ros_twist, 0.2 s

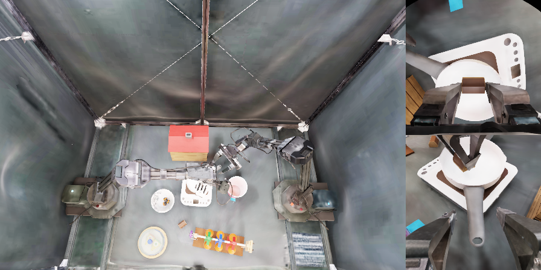R 145 -78 70, -55 72 -43, 80 60 0, 50. L 63 -2 74, 5 12 -99, -94 33 0, 35. Camera -226 7 1233, 43 -1 -90, 2 -100 2

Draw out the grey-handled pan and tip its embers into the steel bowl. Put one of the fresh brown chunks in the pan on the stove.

right_twist: {linear: {x: 0.000, y: 0.000, z: 0.000}, angular: {x: 0.00, y: 0.00, z: 0.00}}
right_gripper: {position: 0.050}
left_twist: {linear: {x: 0.000, y: 0.000, z: -0.013}, angular: {x: 0.00, y: 0.00, z: 0.00}}
left_gripper: {position: 0.021}
